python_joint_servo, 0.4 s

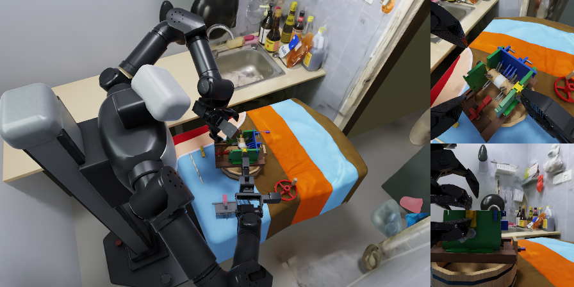R joints -44 -68 83 -112 -137 10 31, 385 -46 185, 41 91 -1, 1 -1 -100, 20. L joints 61 155 64 -124 142 54 68, 379 82 209, 50 10 -86, -80 -31 -51, 92. Camera 32 -555 1146, 23 53 -82, 92 -40 0
right.servo_j([-0.761, -1.186, 1.454, -1.961, -2.388, 0.180, 0.536])
right.gripper.move(0.020)
left.servo_j([1.073, 2.707, 1.125, -2.163, 2.472, 0.951, 1.178])
left.gripper.move(0.092)

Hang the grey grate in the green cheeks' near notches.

right.servo_j([-0.754, -1.289, 1.459, -1.988, -2.381, 0.226, 0.600])
